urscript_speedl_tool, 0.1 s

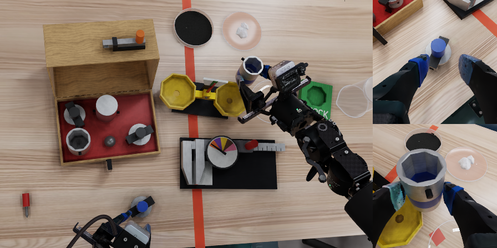R 287 790 277, -47 48 74, 85 -1 53, 40. L 77 817 -9, 47 58 67, 82 0 -57, 34. Camera 873, 20 96 21, 98 -20 0

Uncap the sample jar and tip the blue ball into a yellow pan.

speedl(in_tool([0.000, 0.000, 0.000, 0.00, 0.00, 0.00]), a=5) # right
rq_move(255) # right
speedl(in_tool([-0.005, 0.003, -0.012, 0.00, 0.00, 0.00]), a=5) # left
rq_move(157) # left
